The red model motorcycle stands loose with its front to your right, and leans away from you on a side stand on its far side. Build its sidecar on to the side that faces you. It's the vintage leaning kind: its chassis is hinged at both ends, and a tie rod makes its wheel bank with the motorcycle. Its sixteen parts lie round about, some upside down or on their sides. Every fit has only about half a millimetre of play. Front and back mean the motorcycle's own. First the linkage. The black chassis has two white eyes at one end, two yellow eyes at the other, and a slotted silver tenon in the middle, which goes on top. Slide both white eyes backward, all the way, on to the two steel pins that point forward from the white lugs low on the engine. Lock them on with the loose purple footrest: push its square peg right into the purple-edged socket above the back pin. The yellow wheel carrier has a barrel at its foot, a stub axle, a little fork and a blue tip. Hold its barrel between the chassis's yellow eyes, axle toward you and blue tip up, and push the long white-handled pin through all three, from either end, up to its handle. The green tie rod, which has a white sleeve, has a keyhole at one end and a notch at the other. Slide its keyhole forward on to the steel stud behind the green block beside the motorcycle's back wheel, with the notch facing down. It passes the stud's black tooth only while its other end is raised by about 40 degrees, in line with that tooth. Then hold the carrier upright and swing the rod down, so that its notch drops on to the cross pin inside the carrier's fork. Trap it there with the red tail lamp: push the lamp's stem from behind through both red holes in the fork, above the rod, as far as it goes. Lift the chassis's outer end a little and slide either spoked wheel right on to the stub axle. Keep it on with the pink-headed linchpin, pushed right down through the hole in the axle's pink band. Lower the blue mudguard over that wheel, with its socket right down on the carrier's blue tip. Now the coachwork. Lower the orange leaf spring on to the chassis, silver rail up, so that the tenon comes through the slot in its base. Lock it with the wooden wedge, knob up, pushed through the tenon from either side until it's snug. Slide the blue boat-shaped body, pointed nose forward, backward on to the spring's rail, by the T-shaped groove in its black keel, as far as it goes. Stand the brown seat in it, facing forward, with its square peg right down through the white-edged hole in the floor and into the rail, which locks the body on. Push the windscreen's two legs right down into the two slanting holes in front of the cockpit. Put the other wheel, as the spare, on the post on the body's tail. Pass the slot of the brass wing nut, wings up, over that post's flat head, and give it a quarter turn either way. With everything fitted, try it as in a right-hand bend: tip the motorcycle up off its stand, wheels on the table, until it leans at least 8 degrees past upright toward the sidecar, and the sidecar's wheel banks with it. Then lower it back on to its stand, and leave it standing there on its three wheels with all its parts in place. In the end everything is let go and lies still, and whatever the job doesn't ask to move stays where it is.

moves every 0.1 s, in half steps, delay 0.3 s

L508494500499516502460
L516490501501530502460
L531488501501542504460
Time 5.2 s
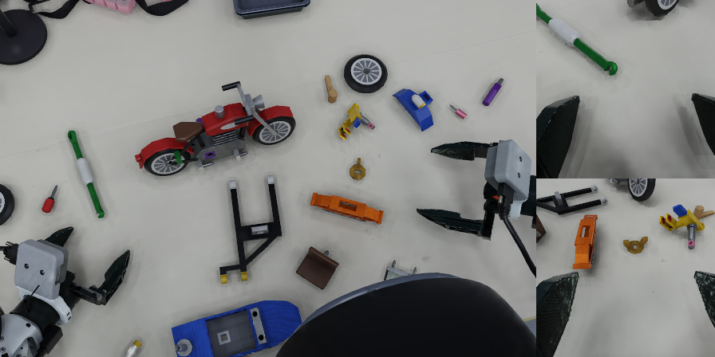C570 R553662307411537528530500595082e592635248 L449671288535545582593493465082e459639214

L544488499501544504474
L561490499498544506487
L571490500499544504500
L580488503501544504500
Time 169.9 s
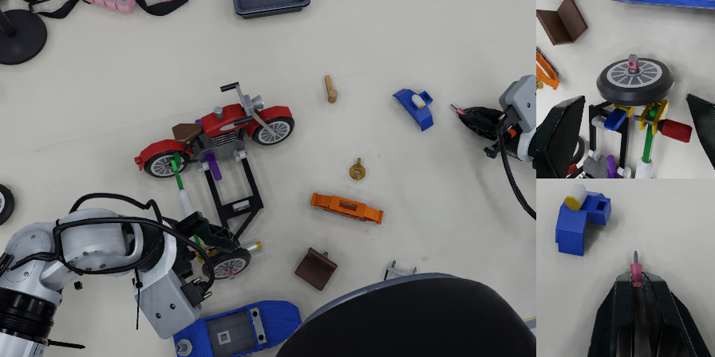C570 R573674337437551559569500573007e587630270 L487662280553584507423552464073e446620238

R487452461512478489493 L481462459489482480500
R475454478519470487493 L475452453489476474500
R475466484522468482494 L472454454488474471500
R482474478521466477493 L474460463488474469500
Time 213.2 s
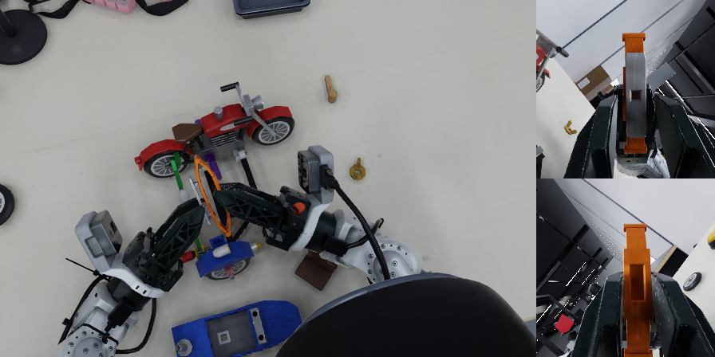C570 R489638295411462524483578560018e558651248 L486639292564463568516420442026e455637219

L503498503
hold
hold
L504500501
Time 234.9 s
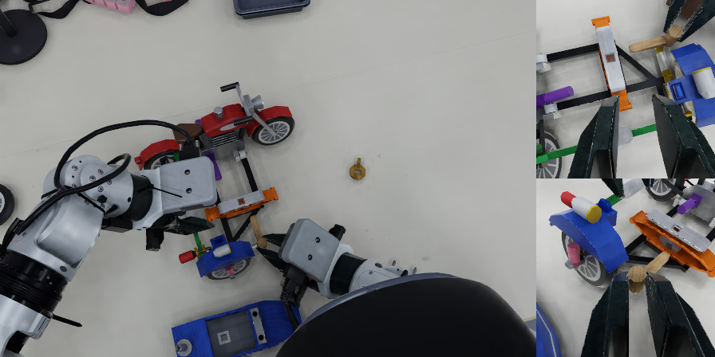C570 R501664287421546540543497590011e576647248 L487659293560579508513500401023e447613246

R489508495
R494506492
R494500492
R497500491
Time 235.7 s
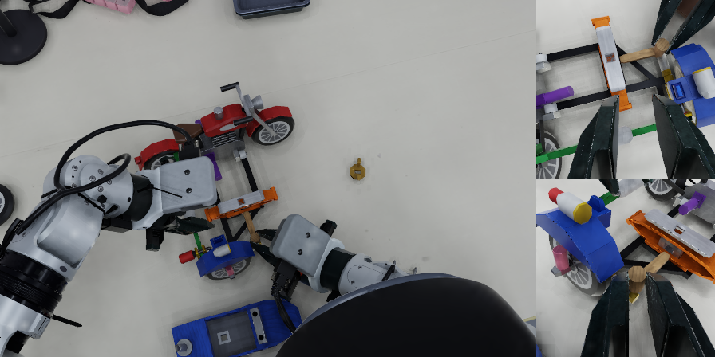C570 R499666288421546540543496590011e574647250 L487659293560579508513500401023e447613246

hold
hold
hold
hold
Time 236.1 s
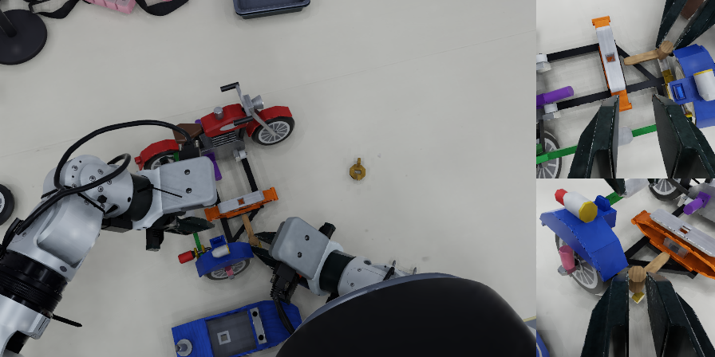C570 R498666287420545539543497590011e574647250 L487659293560579508513500401023e447613246

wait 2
R501500504
R500500508
R499500510
R501502511
R502502507
R500502506
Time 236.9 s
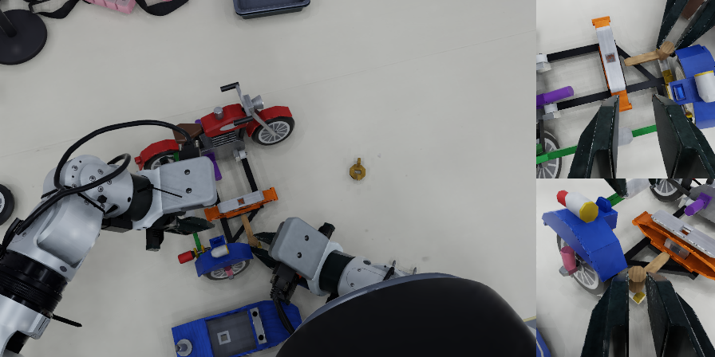C570 R498666288420545539542497590011e574647250 L487659293560579508513500401023e447613246

R500500508
R500500508
R500500506
R500500506
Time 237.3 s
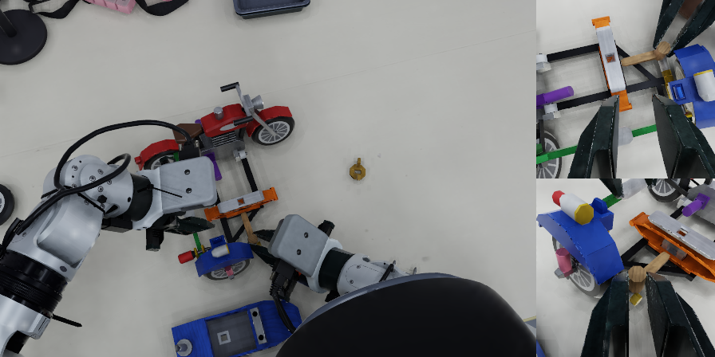C570 R498666288420545539543497590011e574647250 L487659293560579508513500401023e447613246

R500500508
R499500510
R499502510
R500502508
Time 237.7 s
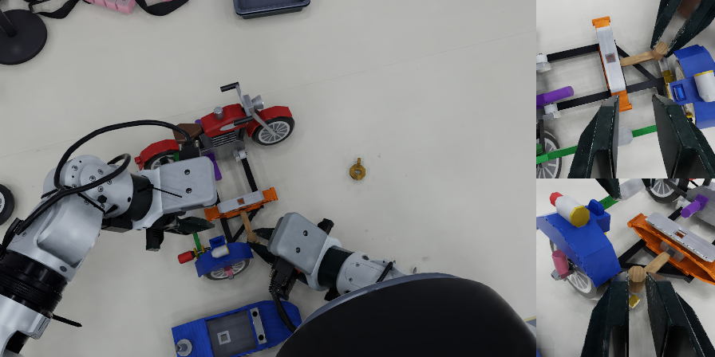C570 R498666289420545539543497590011e574648251 L487659293560579508513500401023e447613246

R500500508
R498500508
R498500506
R501502504
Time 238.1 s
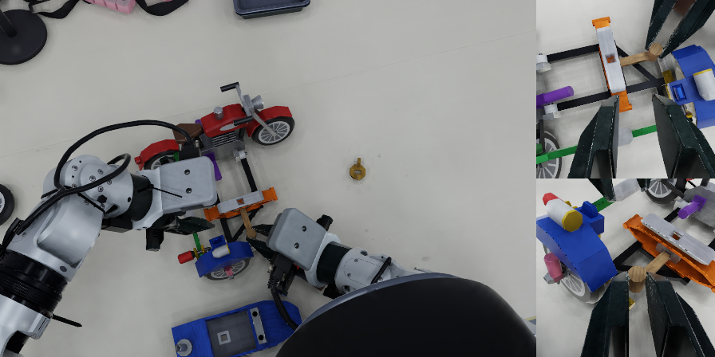C570 R497666290420545539543497590011e573648252 L487659293560579508513500401023e447613246

R503500503
R501500502
hold
hold
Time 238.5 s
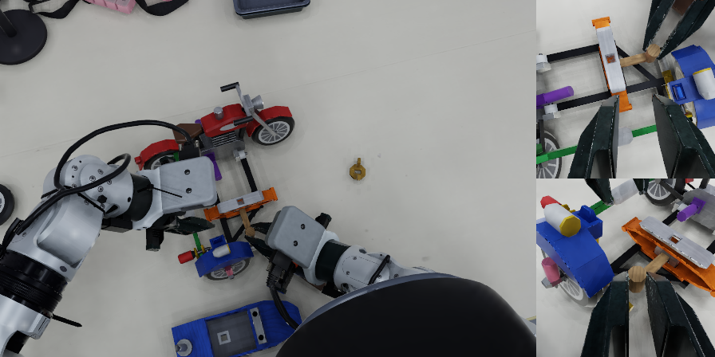C570 R497666290420545539543497590011e573648252 L487659293560579508513500401023e447613246

hold
R498500508
R496500513
R495502515
R495502515
R497502511
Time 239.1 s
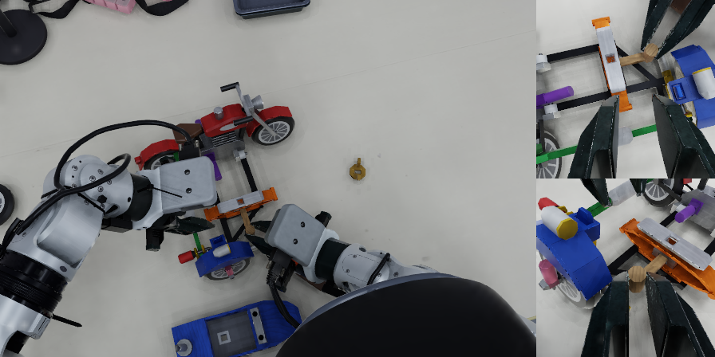C570 R497666291420545539543497590011e572648253 L487659293560579508513500401023e447613246

R497502511
R496502513
R497500511
R498502506
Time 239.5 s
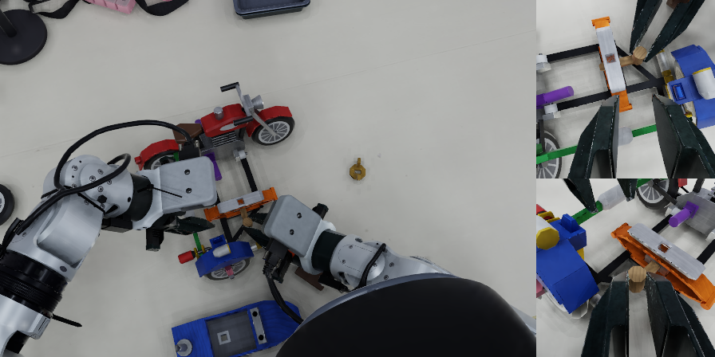C570 R496666294420545539543497590011e571648255 L487659293560579508513500401023e447613246

R499502504
hold
hold
hold
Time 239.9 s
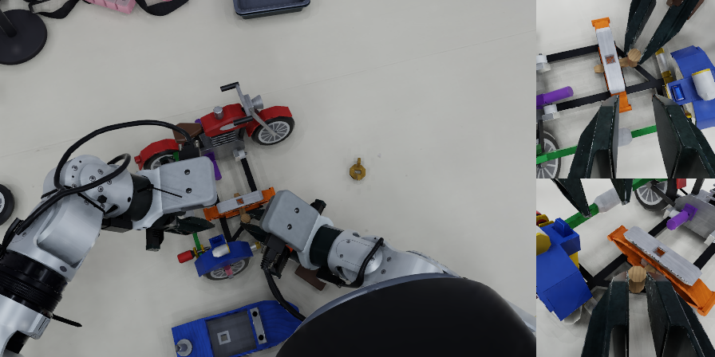C570 R495666295420545539542497591011e571648255 L487659293560579508513500401023e447613246

hold
R501500502502500501514
R501500502502500501508
R500500500502500501505
hold
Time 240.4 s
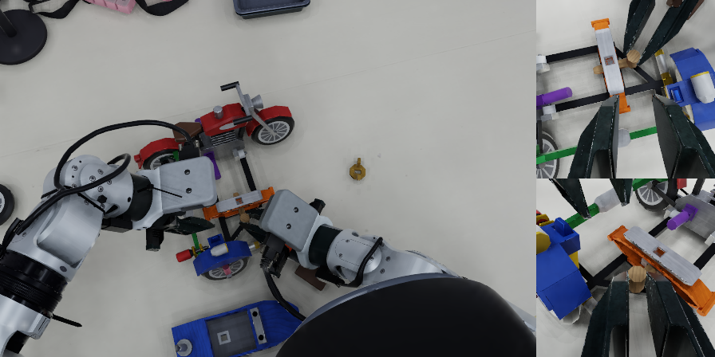C570 R495666295420545539542497591012e570648256 L487659293560579508513500401023e447613246

hold
hold
hold
hold
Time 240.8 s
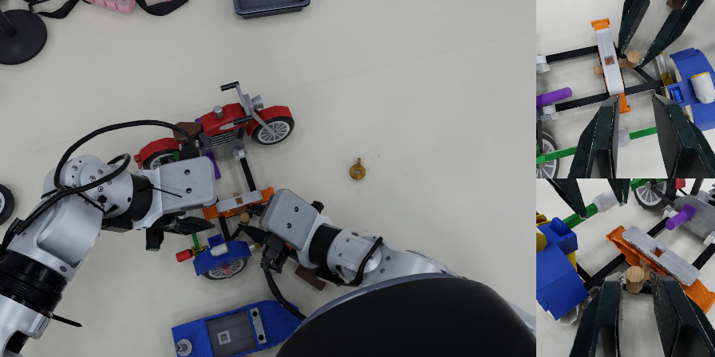C570 R495666295420545539543497590019e570648255 L487659293560579508513500401023e447613246

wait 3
R510494495
R517490491
R522488490
R518488495
R514490494
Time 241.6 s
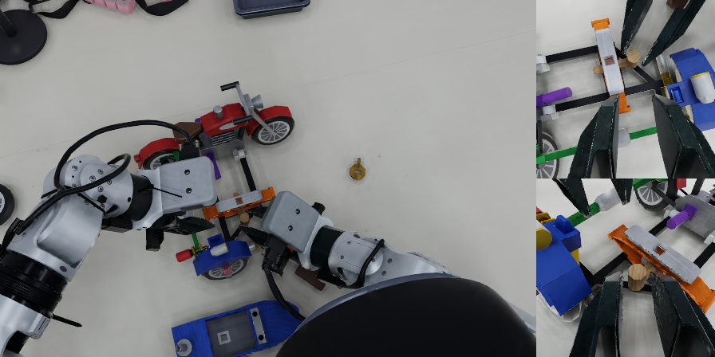C570 R496666294420545539542497591019e571648255 L487659293560579508513500401023e447613246

R514492494
R514492494
R514492494
R509494497
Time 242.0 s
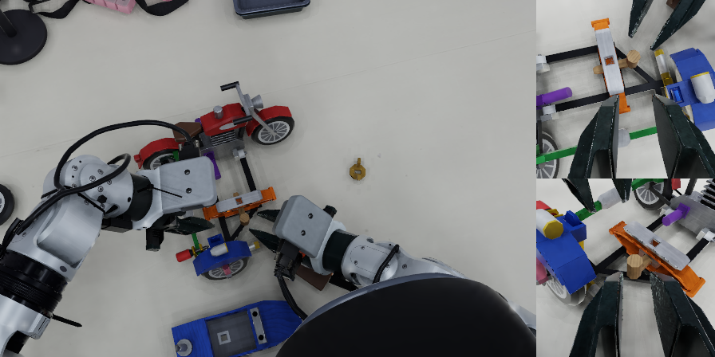C570 R499664293420544540542496590019e574647253 L487659293560579508513500401023e447613246

R505498497
hold
hold
hold
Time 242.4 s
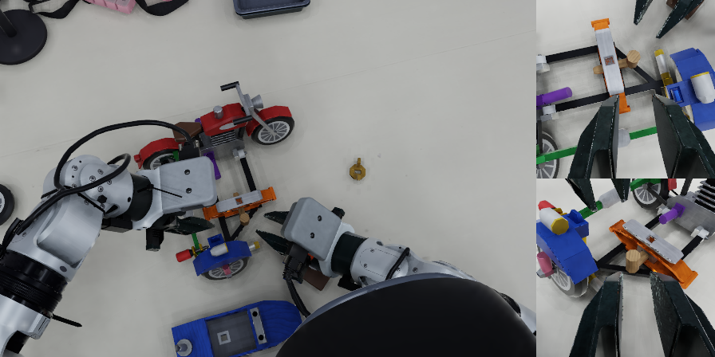C570 R501662292420544540543496590019e576646252 L487659293560579508513500401023e447613246

hold
hold
hold
hold
R502478494499496498540
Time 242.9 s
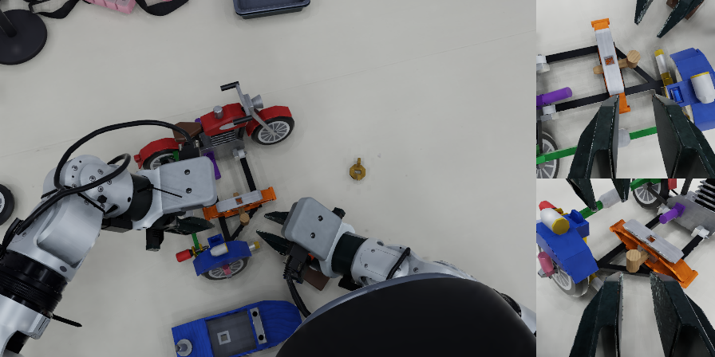C570 R501662292420544540543496590019e576646252 L487659293560579508513500401023e447613246

R503454490499492498540
R504448478499480498536
R507456471499472498516
R506468458497464497506
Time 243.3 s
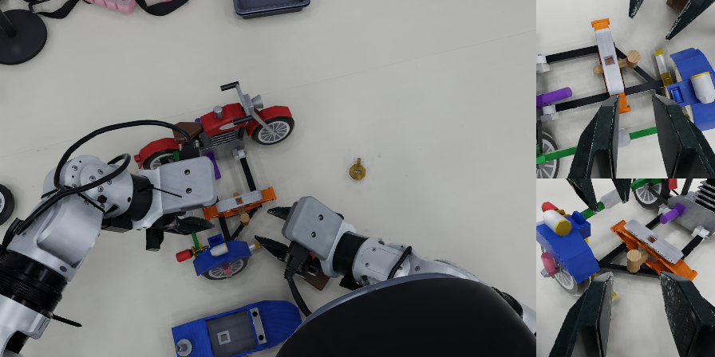C570 R501660292419545538541497591042e576646253 L487659293560579508513500401023e447613246

R507472450497462497500
R507484442497460497500
R506492437497458497500
R503504436499458498500e534468519
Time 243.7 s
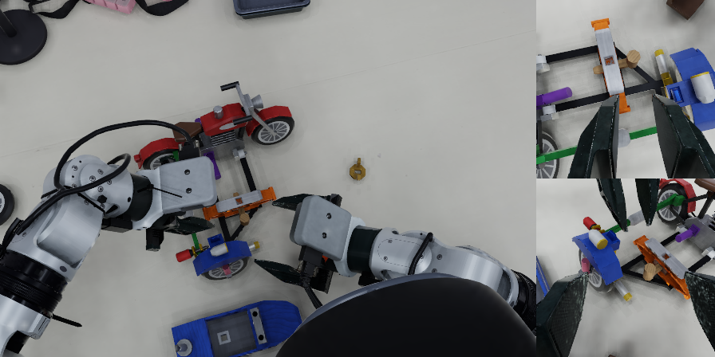C570 R502653286415547523525497597067e578644258 L487659293560579508513500401023e447613246

R497512432496456499500e530468517
R497526434496456499500
R493534439494458498500
R496528465501474498500
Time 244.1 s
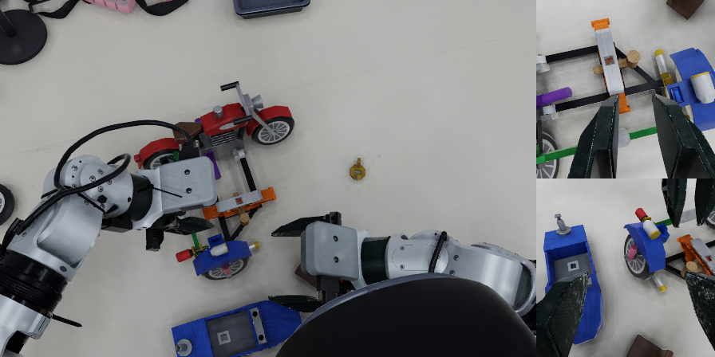C570 R504653275413550501500497600068e583639261 L487659293560579508513500401023e447613246

R495530475500484500500
R493534481500490500500
R493538483501490498500
R494532486502490499500
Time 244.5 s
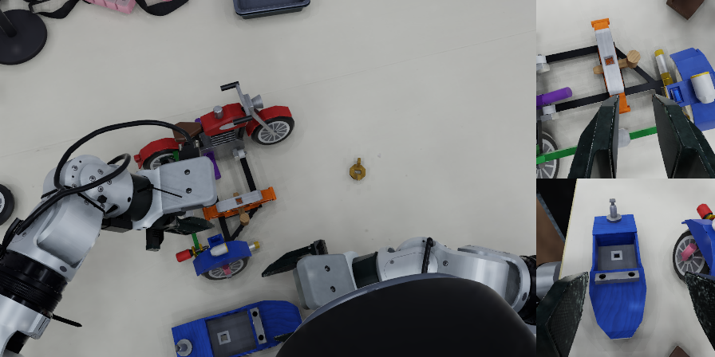C570 R504657265416550481478501598068e585636263 L487659293560579508513500401023e447613246

R497522491502494499500
R495518494
R494516498
R494518498
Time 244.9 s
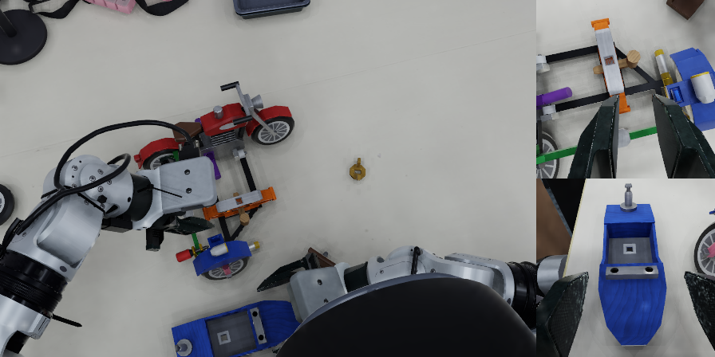C570 R503662262417551476473501596068e585637263 L487659293560579508513500401023e447613246

R494520498
R494520498
R496518501
R498512501
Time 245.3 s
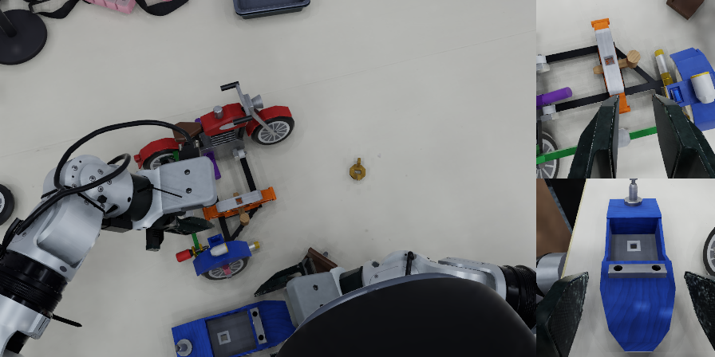C570 R502665261417551475472501596068e584638262 L487659293560579508513500401023e447613246

R498506501
hold
hold
hold
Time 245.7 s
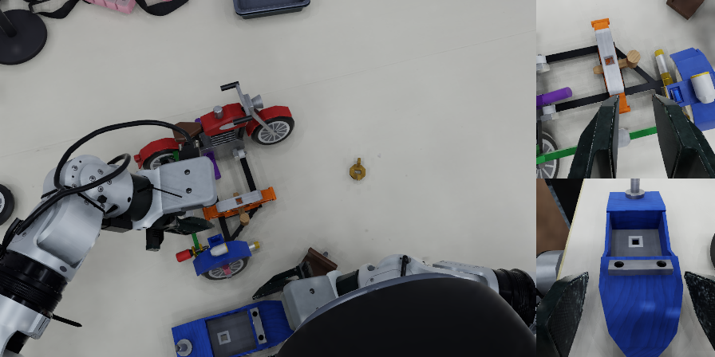C570 R501667261418551475472501596068e583639262 L487659293560579508513500401023e447613246

hold
hold
hold
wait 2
R490506499
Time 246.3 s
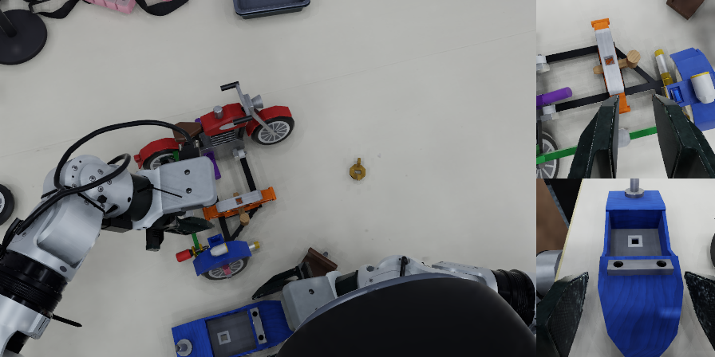C570 R501667261418551476472501596068e583639262 L487659293560579508513500401023e447613246

R482510497
R479514494
R489512497
R492512498
R492510498
R489510497
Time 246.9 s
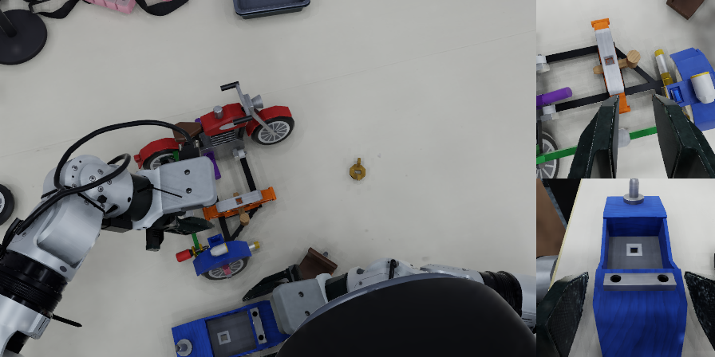C570 R498668260417550476472500596068e581641262 L487659293560579508513500401023e447613246

R489510497
R487510496
R492508498
R496506499
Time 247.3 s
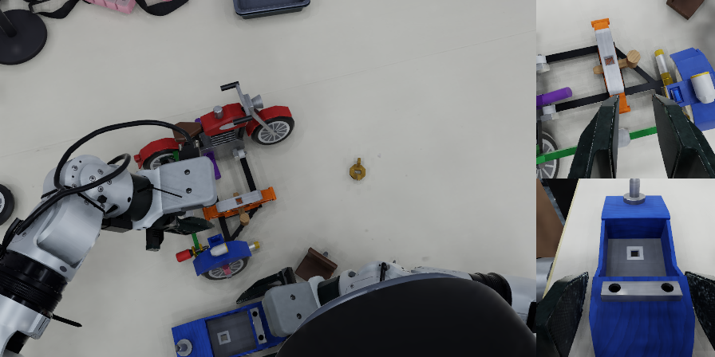C570 R496670260417550476472500596068e579642262 L487659293560579508513500401023e447613246

R500504500
hold
hold
R501502498500500500473
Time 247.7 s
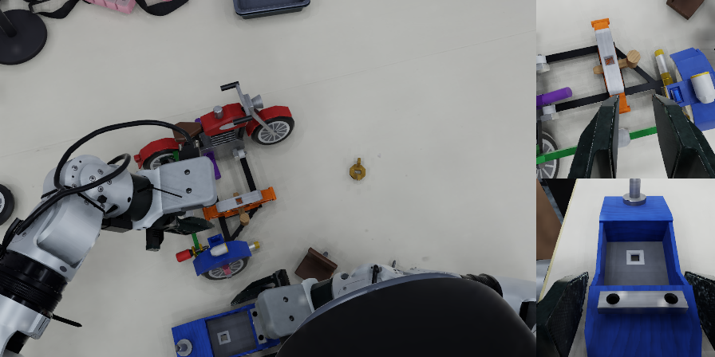C570 R495671259417551476472500596068e577643262 L487659293560579508513500401023e447613246

R501502498500500500473
R500500500500500500485
R500500500500500500488
R500500500500500500488
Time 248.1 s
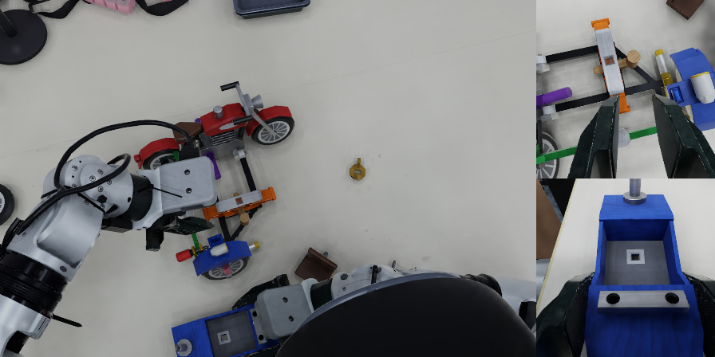C570 R495671259417551476472500596055e577643262 L487659293560579508513500401023e447613246

R500500500500500500488
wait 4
R500480500 L497488503502488494500
R500460500 L496478507503478489500
R509436513 L496466513505472485500
R515424527501498504490 L498458520505472483500
R517428532 L496460522505474485500
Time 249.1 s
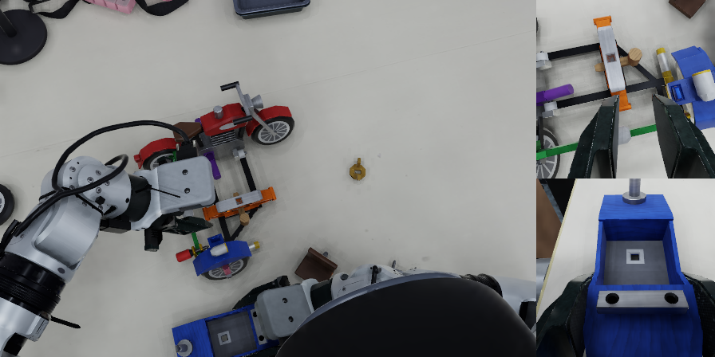C570 R495670259418552476472500596054e577642263 L486658293560579510517500401023e446613245

R523438542 L496464522502474486500
R528448554501498502490 L498466522504474487500
R532456562 L498470522504474487500
R530458566 L502478521504476487500
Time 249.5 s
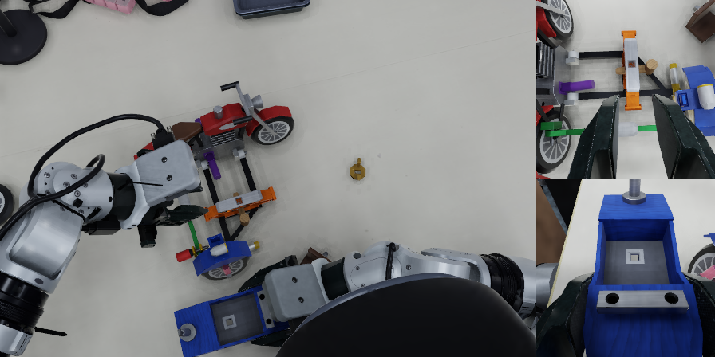C570 R497659264418552476471499596054e578640267 L485652296564573523533501405023e445611242

R531462570502498507490 L504486520504478487500
R533466572503498505490 L507492519504478487500
R532470574504498507490 L507494511503486490500
R533476579503500505490 L507496506501494496500
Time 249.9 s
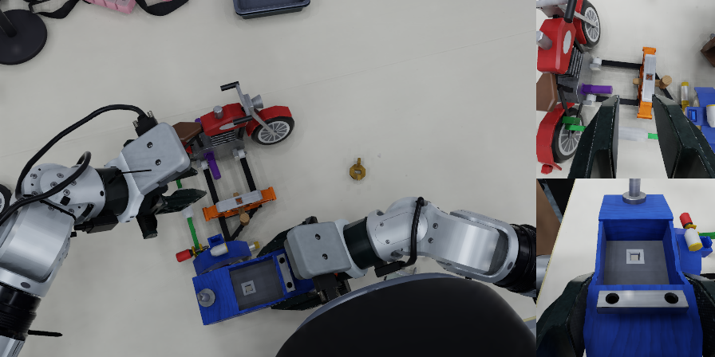C570 R503653274419553475470499596054e582634270 L484648300565568534547500412023e444611240

R533480579503500505490 L504496501
R532486583505500504490
R534494583507500504490 L502496501
R535500584507500504490 L501496502
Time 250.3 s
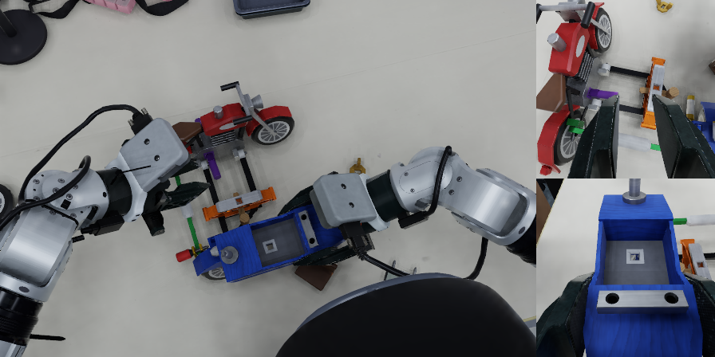C570 R509651285419552474469499595054e585630272 L485648302564565540553499415023e444612240

R528508573507500504490 L501496502
R518514560507500504490
R513518546505500504490
R512516537
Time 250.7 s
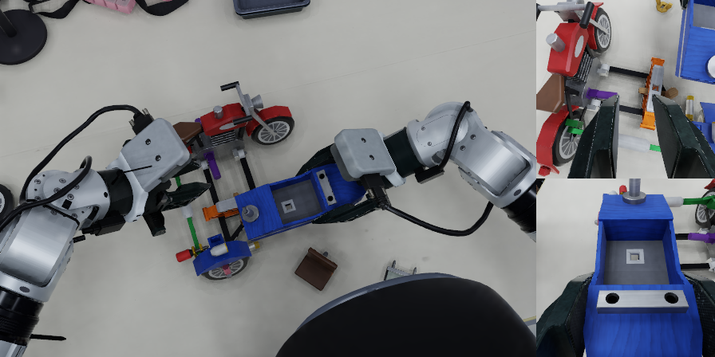C570 R515652297418551473468498595054e584628275 L485648301564565540553499415023e444612240

R510508530
R504504522506500502490
R500504515506500502490
R497504511506500502490
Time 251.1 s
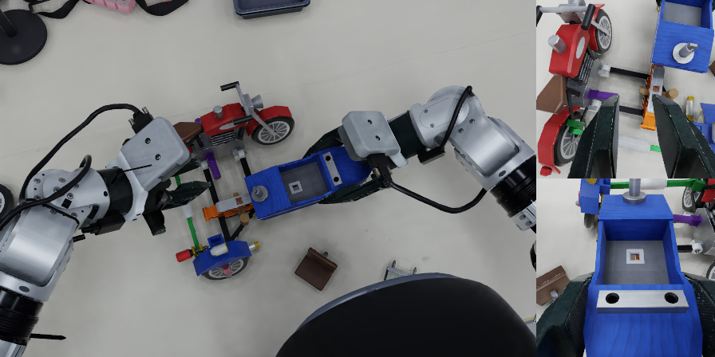C570 R517656304418551473467497594054e580630277 L485647302564565540553499415023e444612240

R497504511
R498504514
R498502514505502504490
R498496512505502504490
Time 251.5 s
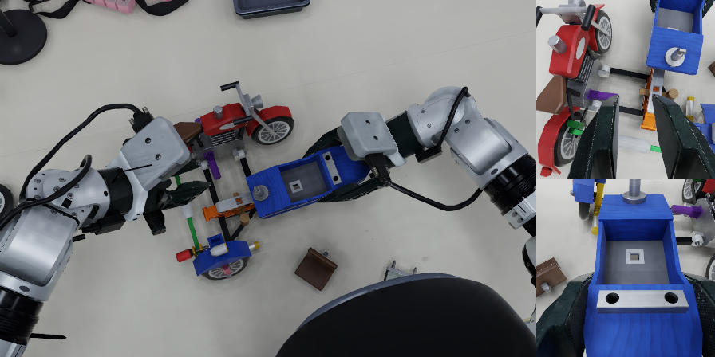C570 R517659305418551473467497594054e579630277 L485647302565565540553500415023e444612240

R498492512
R501490511
R501490511
R501490511
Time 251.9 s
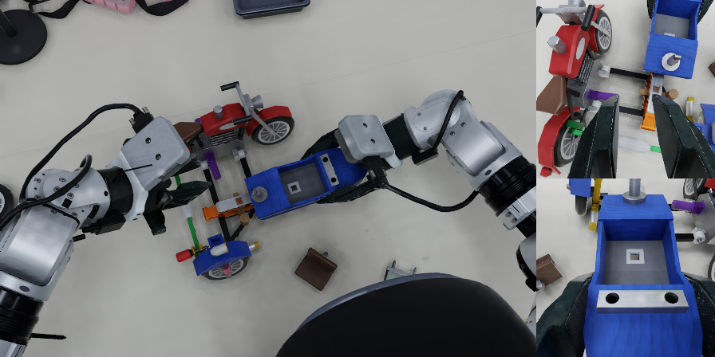C570 R516661305418551473466496594054e578631277 L485647302565565540553500415023e444612240

R501490511
R501490511
R500492508
R500494506
R501496502
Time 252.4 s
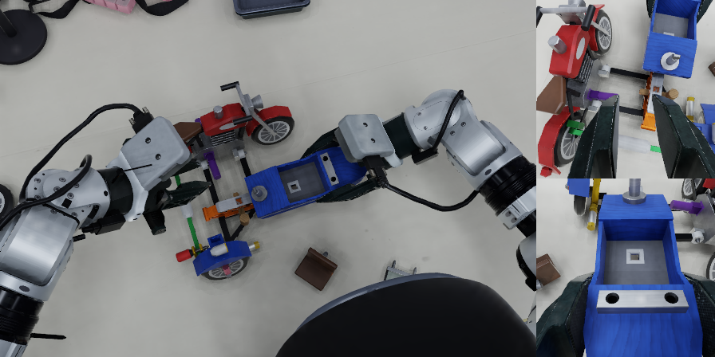C570 R516661305418551474467495594054e578631277 L485647302565565540553499415023e444612240

hold
hold
hold
hold
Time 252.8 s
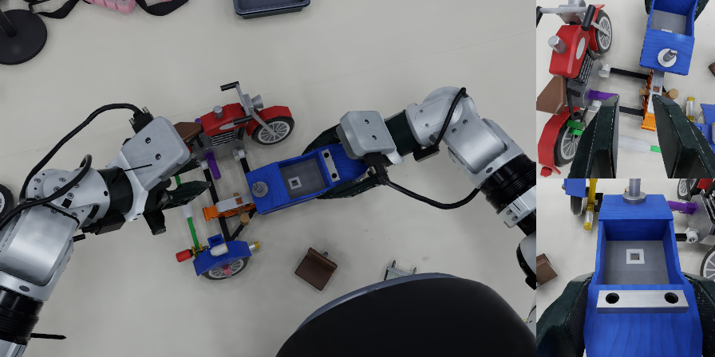C570 R517660306418551475468494594054e578631277 L485647302565565540553499415023e444612240

R496504499
R494510498
R494510498
R497508497
R497508497
R495508496
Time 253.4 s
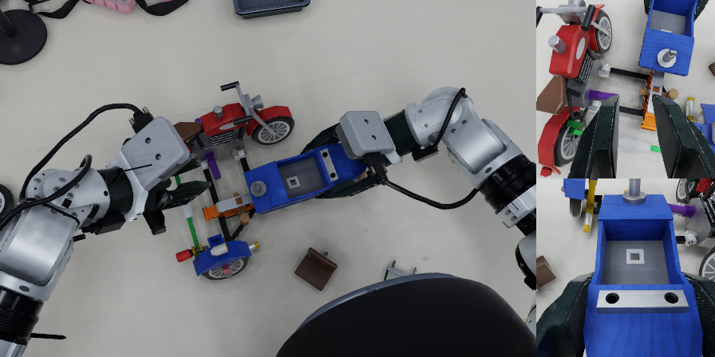C570 R516660306417550475468494594054e578631277 L485647302565565540553499415023e444612240

R495508494
R497506497
R497506497
R497506497
